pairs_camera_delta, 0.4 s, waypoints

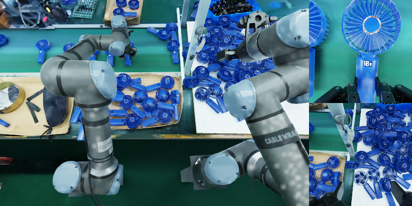R 293 -171 659, -3 -6 100, 100 -6 2, 87. L -177 -295 1150, 1 36 93, 99 -14 4, 33. Camera 948, -2 -42 -91

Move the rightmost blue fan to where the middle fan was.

R: grip=+1 | L: position x=-2 y=+5 z=+9 rotation rx=-0.3 ry=-0.1 rz=+0.0 grip=+30
